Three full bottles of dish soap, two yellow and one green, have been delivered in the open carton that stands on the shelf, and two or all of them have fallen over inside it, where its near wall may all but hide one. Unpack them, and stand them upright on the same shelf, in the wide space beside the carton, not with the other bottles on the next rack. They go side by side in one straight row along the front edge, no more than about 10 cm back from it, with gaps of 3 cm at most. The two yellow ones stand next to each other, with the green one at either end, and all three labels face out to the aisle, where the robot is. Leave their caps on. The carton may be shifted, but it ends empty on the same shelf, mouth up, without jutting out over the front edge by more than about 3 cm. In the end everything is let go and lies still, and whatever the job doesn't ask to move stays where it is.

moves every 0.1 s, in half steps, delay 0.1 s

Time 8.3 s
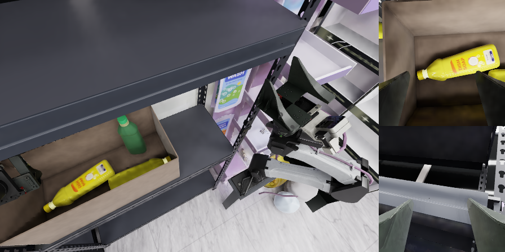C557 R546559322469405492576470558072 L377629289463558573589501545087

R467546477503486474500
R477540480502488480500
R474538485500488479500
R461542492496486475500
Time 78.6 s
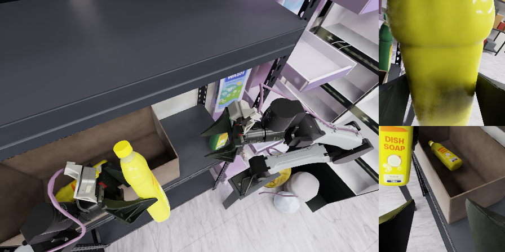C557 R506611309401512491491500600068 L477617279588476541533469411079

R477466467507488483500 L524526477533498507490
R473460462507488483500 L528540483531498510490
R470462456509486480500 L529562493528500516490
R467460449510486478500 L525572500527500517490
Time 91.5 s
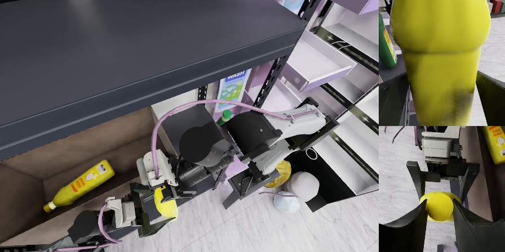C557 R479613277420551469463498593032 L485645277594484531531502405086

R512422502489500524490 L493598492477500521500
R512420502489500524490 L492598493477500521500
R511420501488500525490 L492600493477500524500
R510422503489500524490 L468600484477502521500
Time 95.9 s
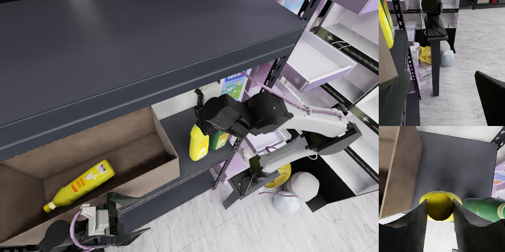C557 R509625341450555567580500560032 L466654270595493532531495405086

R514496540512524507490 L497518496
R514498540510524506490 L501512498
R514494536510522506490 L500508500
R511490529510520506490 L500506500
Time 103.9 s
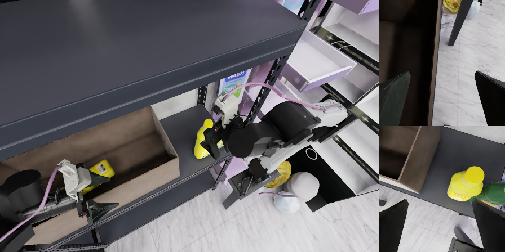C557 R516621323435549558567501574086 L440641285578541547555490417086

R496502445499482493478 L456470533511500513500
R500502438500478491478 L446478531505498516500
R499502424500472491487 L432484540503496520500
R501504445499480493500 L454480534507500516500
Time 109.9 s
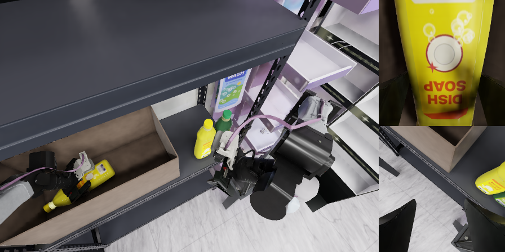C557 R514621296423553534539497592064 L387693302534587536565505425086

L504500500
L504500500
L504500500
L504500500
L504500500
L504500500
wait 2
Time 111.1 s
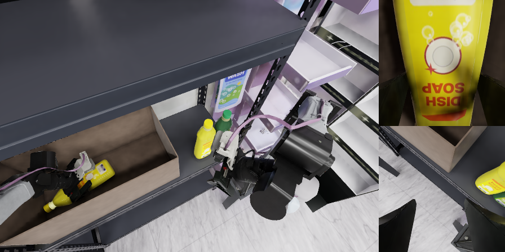C557 R514621296423553534539497592064 L388694302535587535566504425079

L499500502499502502460
L499498502499502502460
L498498503499500502460
hold
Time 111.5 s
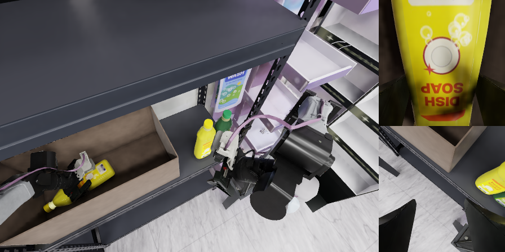C557 R514621296423553534539497592064 L388694302535587535566504425079

hold
hold
hold
hold
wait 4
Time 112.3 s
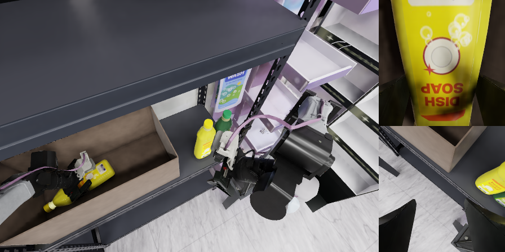C557 R514621296423553534539497592064 L388694302534587534566504425079

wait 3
L500486512508502498490
L502472522515502497490
L506444526520502497490
L508414530522502498490
L512386536528504500490
L511382541531504497490
L520360550542504498490
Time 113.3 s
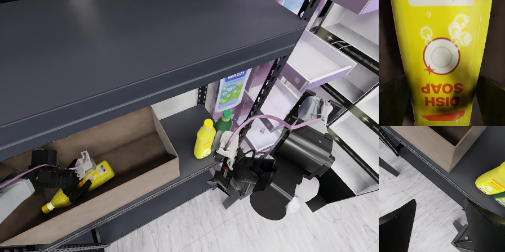C557 R514621296423553534539497592064 L389691301533589531565502424079

L528346548544506499490
L528364541540506497490
L530362540541504496490
L523380533537504496490
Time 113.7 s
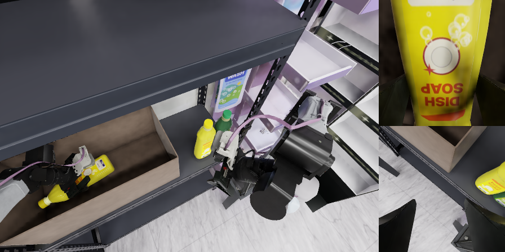C557 R514621296423553534539497592064 L391681304532588536564509424079

L533366530539506499490
L540350534546508503490
L534362533546506500490
L535354531547508501490
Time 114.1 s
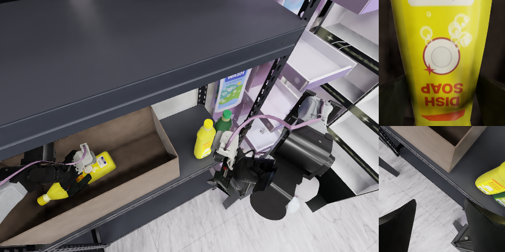C557 R514621296423553534539497592064 L396672305530586541561516422079

L525372525541506500490
L531360527546508503490
L534344529553508504490
L527356525549506502490
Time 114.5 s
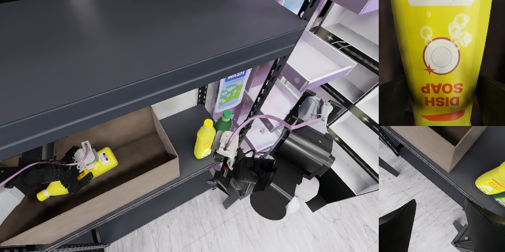C557 R514621296423553534539497592064 L400665307528584546557524421079

L527346525553506504490
L517366519545504502490
L523354520550506505490
L528338520555508508490
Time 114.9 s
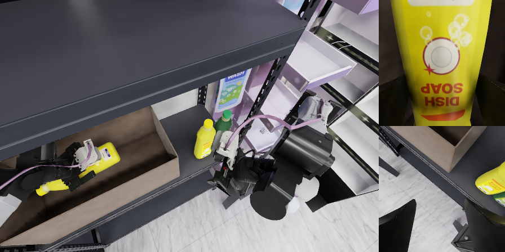C557 R514621296423553534539497592064 L403659308526581552554532422079

L522348517552508506490
L521344516554508505490
L519336511558508507490
L515352511553506507490
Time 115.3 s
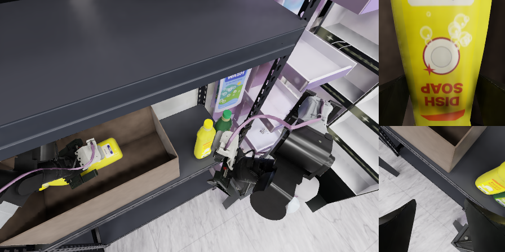C557 R514621296423553534539497592064 L408650310524578559548543424079

L520334509560508508490
L508350509553506504490
L508346507554506505490
L516332500561508507490
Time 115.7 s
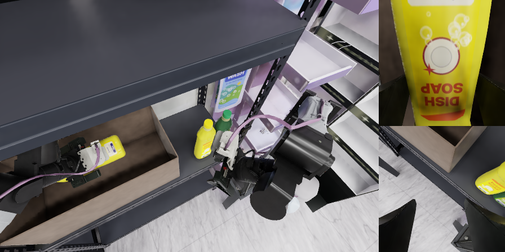C557 R514621296423553534539497592064 L411644311523574564543551426079

L513342498557506505490
L505352496551504499490
L507342492555504501490
L500354496552502502490
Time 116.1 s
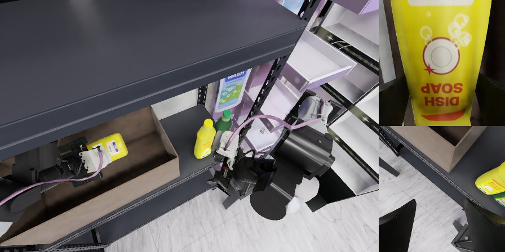C557 R514621296423553534539497592064 L414638311521569569537560429079

L508344491554506503490
L499352493549504498490
L509340480556504502490
L505350480553502500490
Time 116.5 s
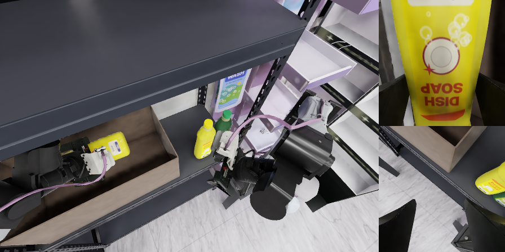C557 R514621296423553534539497592064 L418634310521565573532566432079

L517340470558506503490
L500354475551502499490
L497358477548500500490
L505358466549500502490
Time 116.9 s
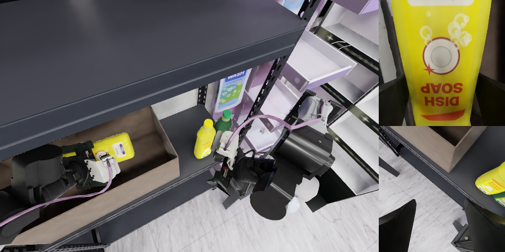C557 R514621296423553534539497592064 L423628308523559577525573436079

L524352454553504507490
L514356459550504501490
L496358466548500497490
L497366464545498502490
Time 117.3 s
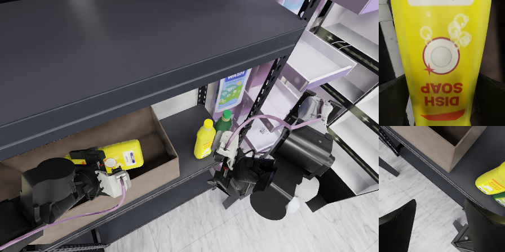C557 R514621296423553534539497592064 L432625303525556579514578439079

L514370455545500509490
L526374450542506507490
L525392455537506512490
L520410461534502517490
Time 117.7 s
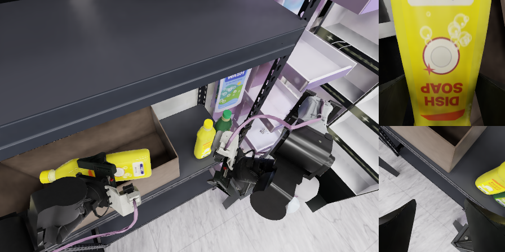C557 R514621296423553534539497592064 L441621296527553580500584445079

L514420471532500516490
L515436474530500519490
L514442471530500524490
L501438478530496517490
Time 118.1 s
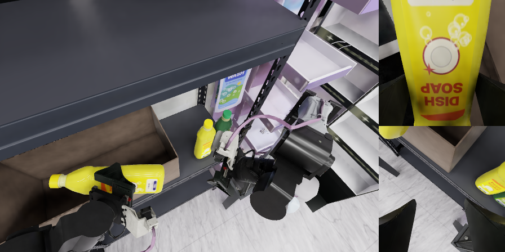C557 R514621296423553534539497592064 L452623288525555580477584450079

L504448484529496518490
L505454487531496522490
L495450493530494517490
L505456498529494521490
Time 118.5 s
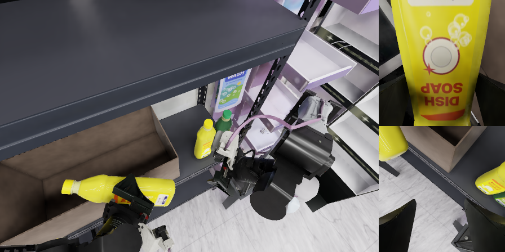C557 R514621296423553534539497592064 L458626283523556580462580454079

L511462501531494527490
L524470507531496534490
L534470510531498536490
L534464517531498534490
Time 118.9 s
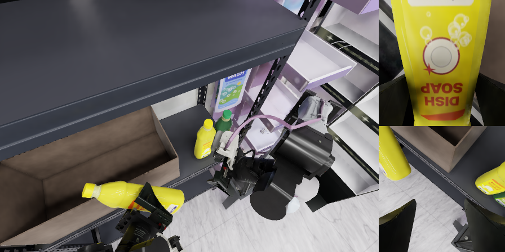C557 R514621296423553534539497592064 L468637280514559579439568460079

L533458523534498533490
L514438524534494517490
L513440526535496520490
L520442530536496525490
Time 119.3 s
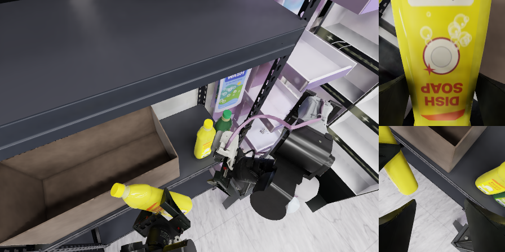C557 R514621296423553534539497592064 L475645281506560580426556463079

L514432528536496518490
L518446529533498523490
L523450533534500526490
L516436532536498518490
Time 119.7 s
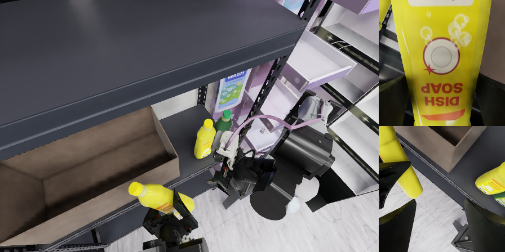C557 R514621296423553534539497592064 L482652283498559581415541468079

L518448533533498523490
L522452538534500526490
L518442538535500520490
R491504492 L517452539532500525490
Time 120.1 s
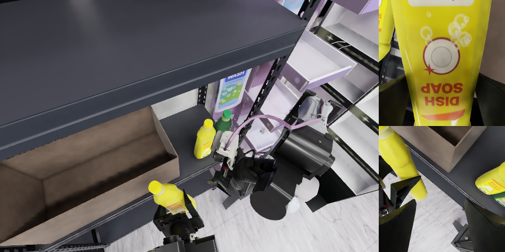C557 R514621296423553534539497592064 L486660285492558581408528471079

R478506486 L521456544531500527490
R478508486 L519444543532500520490
R477510487 L514450545531502522490
R476510486 L511444545531502522490
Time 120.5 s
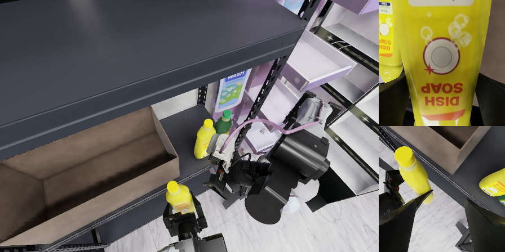C557 R511622294422553534540499592064 L491670286486557581404512476079

R477510487 L510434547534500517490
R480512486503496495500 L509432544533500514490
R480512486503496495500 L507426541533500511490
R480512486503496495500 L507422541532500509490
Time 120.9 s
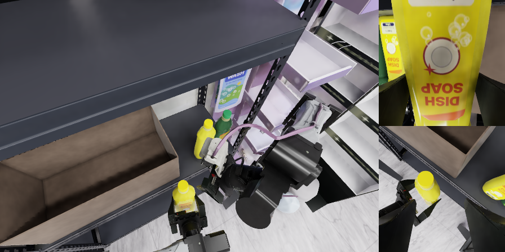C557 R507622292422552535541499591064 L494678289482556581402498480079

R484510488501496494500 L505416540533498507490
R487508490500496496500 L501412535531498502490
R485506489 L497410533531496497490
R486506488 L495410529528496495490
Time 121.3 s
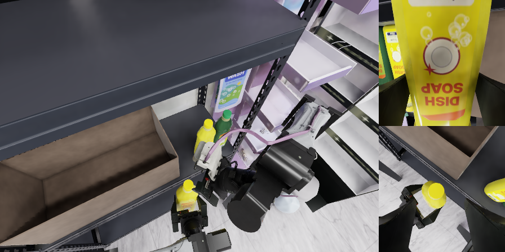C557 R504623291422552536541498591064 L495680290481556580402494481079

R486510488 L493414528526496494490
R485508487 L494418527525496493490
R489506491 L494418527525496496490
R494504494 L493416528525496496490
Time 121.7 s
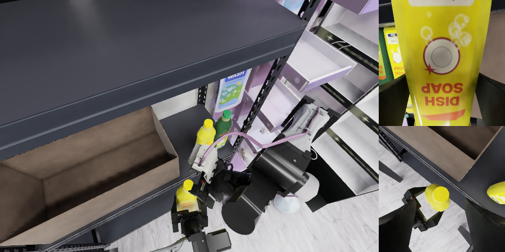C557 R502624289423552536540497591064 L495681289481557580402494481079

R497502494 L495414529528496495490
R498502495 L495412529529496493490
R499502493 L495410529529496493490
R498502495 L495410529528496495490
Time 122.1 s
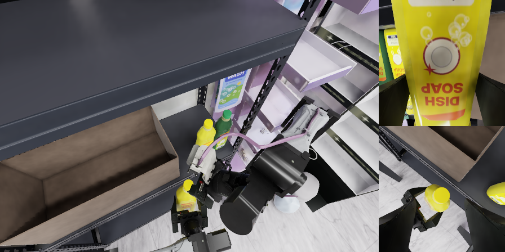C557 R501624290423552536540497592064 L495681289481558579402493481079

R498502495 L495412529528496495490
R498502495 L495410529529496493490
R499502493 L495410529529496493490
R498502495 L495410529529496493490
R498502495 L494410531531496494490
R498502495 L494410531531496494490
R500502496 L494410531530496496490
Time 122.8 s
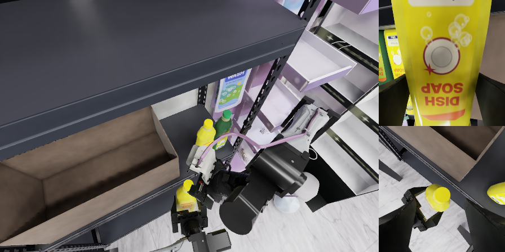C557 R501624289423553535540497592064 L495681289481558579402493481079

R500502496 L494410531530496496490
R500500496 L494410531531496494490
R500502496 L495410529529496493490
R500500496 L495410529530496496490
R500500496 L494410531530496496490
R500502496 L495410529529496493490
R500500496 L495410529529496493490
R500502496 L495410529529496493490
R500500496 L495410529529496493490
R500502496 L495410529531496494490
R500502496 L494410531531496494490
R500502496 L494410531531496494490
R500502496 L494410531530496496490
R500502496 L494410531530496496490
R500500496 L494410531531496494490
L495410529529496493490
L494410531530496496490
L494410531530496496490
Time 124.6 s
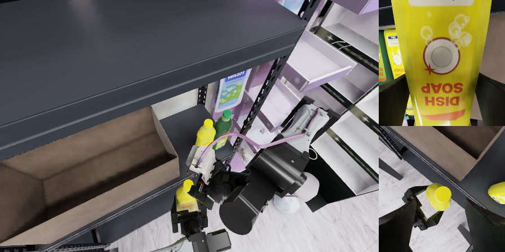C557 R501625289423553535539497592064 L495682289481558579402493481079

L495410529531496494490
L495410529529496493490
L494410531531496494490
L494410531531496494490
L494410531530496496490
L494410531530496496490
L494410531531496494490
L495410529529496493490
R502520501497500501500 L494410531530496496490
R503538502494502503500 L494410531531496494490
R509558508492502502500 L494410531531496494490
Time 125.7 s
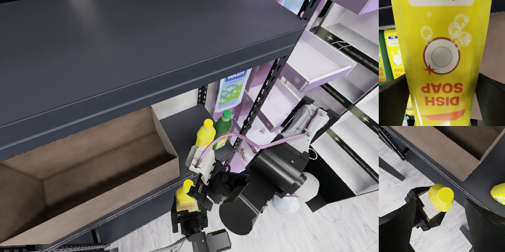C557 R500626288422552533539500592064 L495682289481558579402493481079

R514562512491502504500 L494410531530496496490
R514562512488504505500 L495410529530496496490
R515562513489504503500 L494410531531496494490
R503562515492504502500 L495410529529496493490
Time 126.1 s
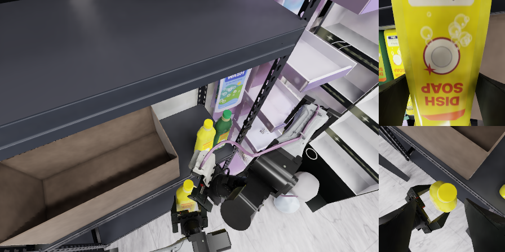C557 R502636288420552531539505592064 L495682289481558579402493481079

R493558517493504501500 L494410531531496494490
R492548518 L494410531531496494490
R496542516 L494410531530496496490
R495534513 L494410531530496496490
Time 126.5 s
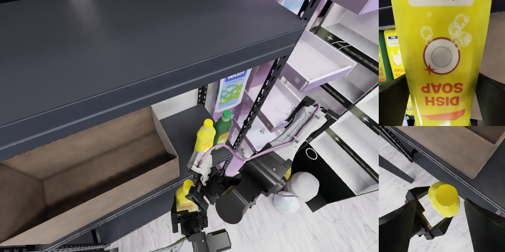C557 R499642290420551530541510591064 L495682289481558579402493481079

R495530513 L495410529531496494490
R498528512 L495408529529496493490
R500526512 L494410531531496494490
R500526512 L494410531531496494490
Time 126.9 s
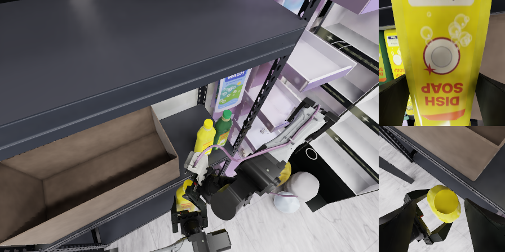C557 R497645290420552530541510591064 L495682289481558579402493481079

R498526512 L494410531530496496490
R498528512 L494410531530496496490
R501524510 L494410531531496494490
R507522508 L495410529529496493490
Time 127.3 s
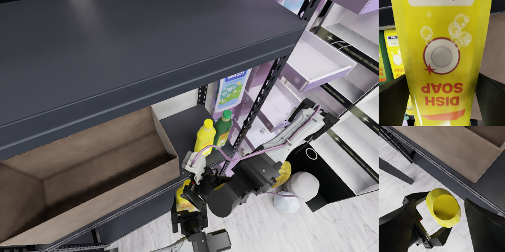C557 R496646291420551530541510591064 L495682289481558579402493481079

R508518507 L494410531530496496490
R508516507 L494410531531496494490
R506516506 L495408529531496494490
R506516506 L494410531530496496490
R506516506 L495410529531496494490
R506516506 L495410529531496494490
R506516506 L495410529531496494490
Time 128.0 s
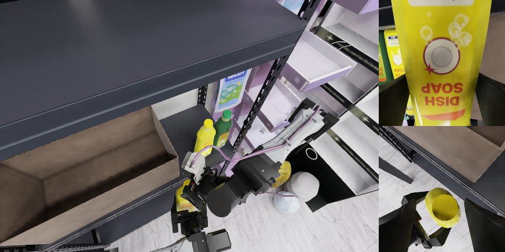C557 R496647291420552530540510591064 L495682289481558579402493481079

R506510506 L494410531531496494490
R504504505 L494410531530496496490
R503500504 L494410531530496496490
R503500504 L494408531531496494490
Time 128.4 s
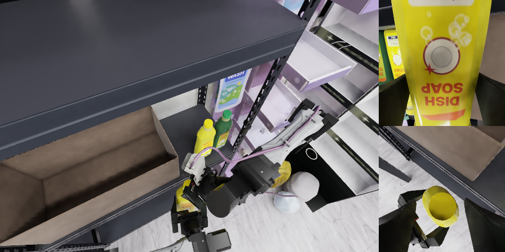C557 R496649292420553530540509591064 L495682289480558579402493481079

R503500504 L495410529529496493490
L494410531531496494490
L494410531531496494490
L494408531530496496490
L494410531530496496490
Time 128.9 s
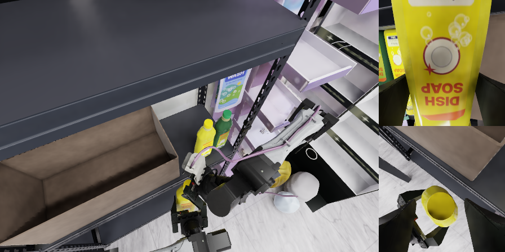C557 R497649292420553530540509591064 L495682289480558579402493481079

L494410531531496494490
L495410529529496493490
L494410531531496494490
R500500500500500500460 L494410531531496494490
R500500500500500500460 L494410531530496496490
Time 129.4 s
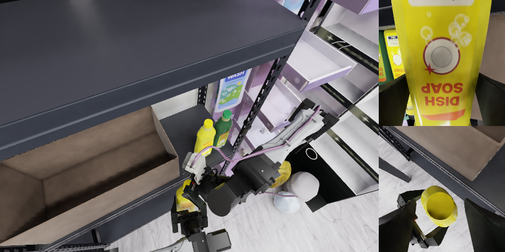C557 R497649292420552530540509591047 L495682289480558579402493481079

R500500500500500500460 L494410531530496496490
R498500499500500500468 L494410531531496494490
R498500499500500500469 L495408529531496494490
R500500500500500500469 L495410529530496496490
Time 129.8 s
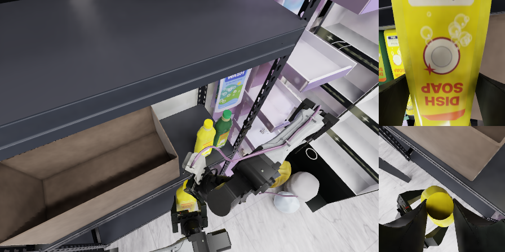C557 R497649292420552530540509591032 L495682289480558579402493481079

L495408529531496494490
L497408530529496493490
L495408529531496494490
L497408530529496493490
L497408530531496494490
L497410530531496494490
L497410530529496493490
L497408530531496494490
R496484503497502505490 L494432527523496497490
R494468503495506513490 L493456524514498499490
R490452506492508518490 L492478518507498499490
R489438508490510522490 L488500514500498504490
R489438508490510522490 L487498515500498504514
R489438508492510523490 L488498514501498503509
R489438508492510523490 L488498514501498503508
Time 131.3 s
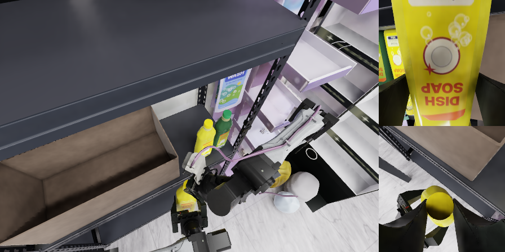C557 R497649292420553530540509591032 L495682289480558579402493481082

R490438510492510523490 L488498514
R490438510492510523490 L488498514
R490438510492510523490 L486498513
R490438510492512523490 L485498514
R490438510492512523490 L486498513
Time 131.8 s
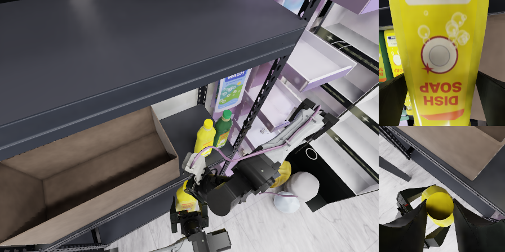C557 R497649292420553529540509591032 L495682289481558579402493481086

R490440510492512523490 L491480492
R490440510492512523490 L498460471
R490440510492512523490 L507444456
R491446511494510519490 L520438445505496491500
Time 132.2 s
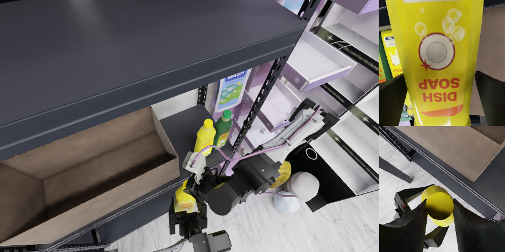C557 R496648292420552529540511591032 L494677286477558578403487481086

R499418513494506519490 L519440442503496490500
R509390517495502520490 L517446445504494489500
R520366521500496521490 L509466468503494490500
R523352520502492522490 L502486488501494489500
